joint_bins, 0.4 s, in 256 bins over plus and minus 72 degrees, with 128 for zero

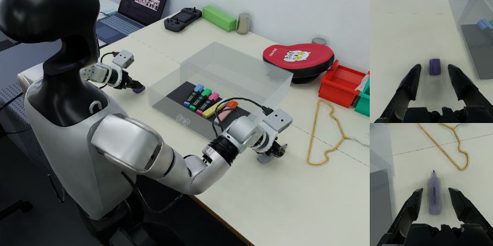R joints -32 -16 -15 6 23 72 -16, 390 -241 38, 68 -17 -71, -24 -97 0, 51. L joints -3 45 4 -13 -49 52 7, 322 261 39, 77 -1 -63, -1 -100 1, 51. Camera -181 -432 667, 53 48 -70, 68 -74 0

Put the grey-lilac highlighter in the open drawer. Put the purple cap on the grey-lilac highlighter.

119 126 129 148 127 126 129 159 127 126 122 136 134 119 123 159
